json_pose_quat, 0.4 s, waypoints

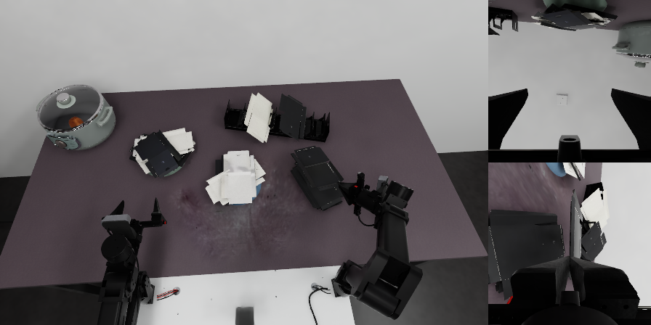R 302 -338 145, 73 52 -44, 44 12 89, 1. L 243 319 183, 99 0 -14, -1 100 -9, 106. Camera -97 -3 986, 51 -1 -86, -3 -100 -1
{"right": {"position": [0.302, -0.338, 0.145], "rotation": [0.208, 0.445, 0.721, 0.489], "gripper": 0.001}, "left": {"position": [0.243, 0.319, 0.183], "rotation": [0.653, -0.032, 0.756, -0.030], "gripper": 0.106}}

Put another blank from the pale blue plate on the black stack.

{"right": {"position": [0.305, -0.370, 0.126], "rotation": [0.192, 0.403, 0.733, 0.513], "gripper": 0.000}}
